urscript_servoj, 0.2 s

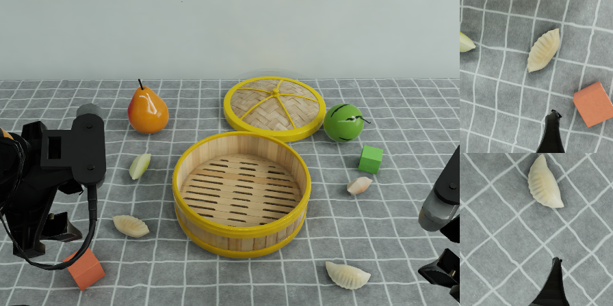R joints 14 73 -47 10 46 -43, 257 -200 127, 37 21 -90, 74 -65 16, 57. L joints -8 78 -59 -10 54 76, 304 226 148, 31 -15 -94, -94 -20 -28, 56. Camera 16 41 503, 73 -1 -68, 0 -100 0
servoj([0.2408, 1.2716, -0.8176, 0.1741, 0.8060, -0.7505]) # right
rq_move(111) # right
servoj([-0.1310, 1.3569, -1.0221, -0.1745, 0.9487, 1.3281]) # left
rq_move(111) # left

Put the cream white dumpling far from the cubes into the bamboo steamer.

servoj([0.2796, 1.4471, -0.9416, 0.2154, 0.8719, -0.8698]) # right
servoj([-0.1366, 1.5453, -1.1763, -0.1975, 1.0275, 1.5288]) # left
rq_move(112) # left
